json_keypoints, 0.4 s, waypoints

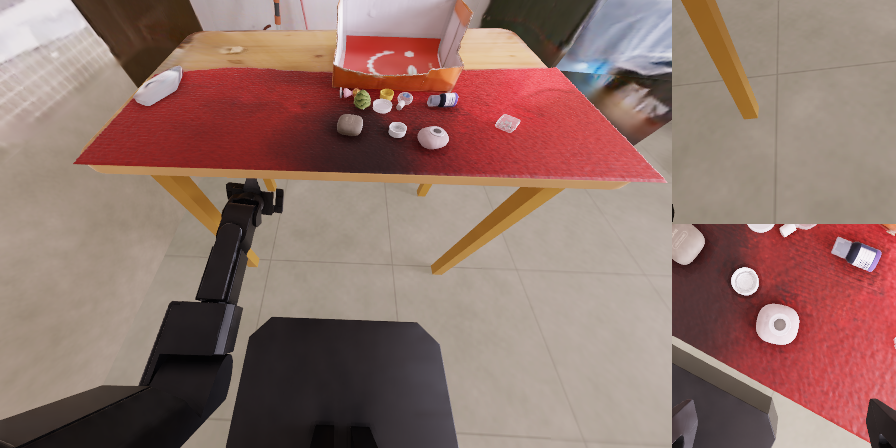R 539 -183 238, 37 21 -90, 48 -88 0, 76. L 618 257 -210, 87 6 -50, -2 -99 -15, 99. Base. Camera 219 23 286, 50 2 -86, 4 -100 0
{"right": {"points": [494.6, -208.2, 346.4, 516.4, -141.1, 238.1, 562.4, -225.2, 237.7]}, "left": {"points": [513.6, 250.2, -150.0, 616.6, 198.5, -218.3, 618.5, 316.3, -200.8]}, "base": [0.0, 0.0, 0.000]}

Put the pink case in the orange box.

{"right": {"points": [494.3, -209.5, 346.2, 515.5, -142.1, 238.0, 561.5, -226.1, 237.1]}, "base": [19.5, 3.9, 0.000]}
